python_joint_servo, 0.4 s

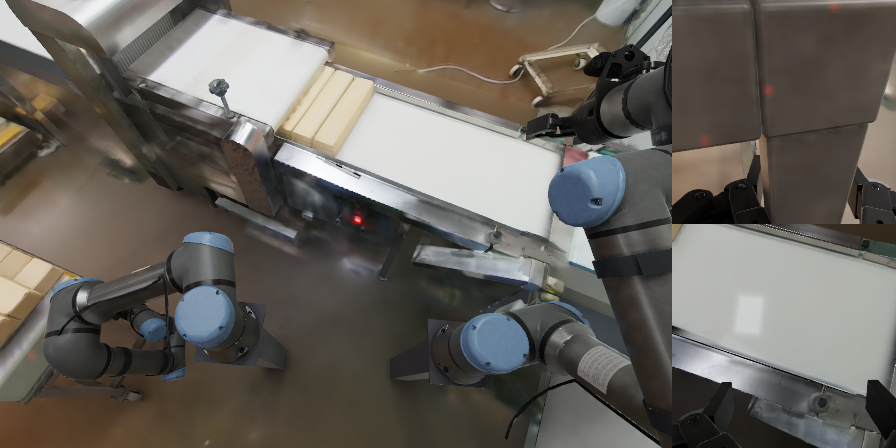R joints -73 -53 -112 -77 82 15, 368 -371 427, 49 0 -87, -1 -100 -1, 88. L joints 16 -201 -84 77 48 18, 150 892 -366, 45 82 -35, 88 -48 0, 53. Camera -119 29 920, 46 2 -89, 9 -100 2
right.servo_j([-1.273, -0.924, -1.954, -1.338, 1.429, 0.262])
right.gripper.move(0.088)
left.servo_j([0.287, -3.500, -1.466, 1.341, 0.845, 0.319])
left.gripper.move(0.053)

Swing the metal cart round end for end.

left.servo_j([0.278, -3.496, -1.459, 1.327, 0.834, 0.327])
